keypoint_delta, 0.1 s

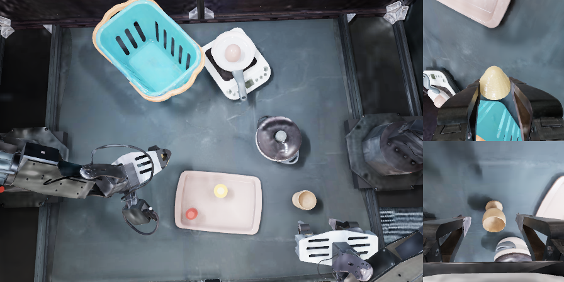R 246 640 -63, 0 97 26, -100 1 -3, 63. L -115 653 94, 44 85 29, -84 51 -20, 35. Camera 739, 1 98 20, 100 -1 0

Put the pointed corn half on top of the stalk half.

R500500500505500500496500500 L512494504566478442534479456
